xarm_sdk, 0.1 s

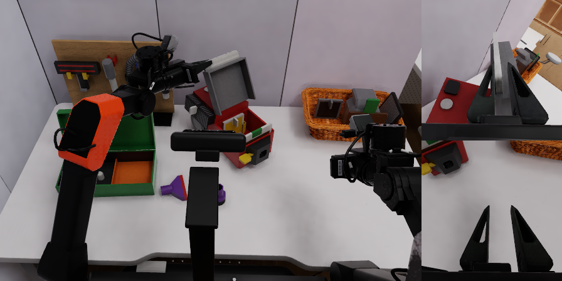R 200 -311 212, 81 12 -57, 15 -99 0, 23. L 499 15 267, 57 -82 2, -76 -52 39, 14. Camera -385 -19 859, 70 2 -71, 3 -100 0
right.set_servo_cartesian([200.4, -311.2, 211.7, 179.7, -55.1, 9.0])
right.set_gripper_position(212)
left.set_servo_cartesian([498.9, 14.5, 266.9, 87.2, -67.2, 37.6])
left.set_gripper_position(127)

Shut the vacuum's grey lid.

right.set_servo_cartesian([200.3, -311.1, 211.7, 179.7, -55.0, 9.0])
right.set_gripper_position(217)
left.set_servo_cartesian([458.2, -11.9, 284.7, 83.4, -82.0, 40.1])
left.set_gripper_position(101)
